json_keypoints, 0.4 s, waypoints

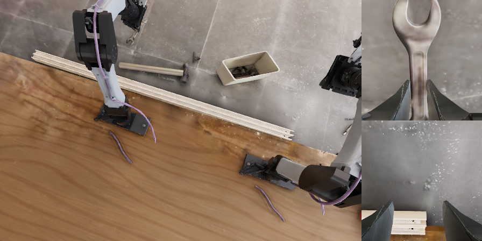R 308 -336 229, 54 3 -84, 6 -100 0, 42. L 385 404 45, 35 -6 -94, -14 -99 2, 14. Camera -110 22 920, 20 7 -98, 34 -94 0
{"right": {"points": [243.1, -340.0, 329.7, 306.0, -305.4, 228.7, 309.7, -367.4, 228.8]}, "left": {"points": [343.0, 411.5, 157.1, 382.6, 386.9, 45.2, 387.2, 420.7, 44.6]}}

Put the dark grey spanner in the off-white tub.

{"right": {"points": [243.1, -339.7, 329.6, 306.0, -305.3, 228.5, 309.7, -367.2, 228.7]}, "left": {"points": [319.5, 264.4, 227.0, 361.1, 230.3, 119.3, 369.4, 248.5, 118.6]}}
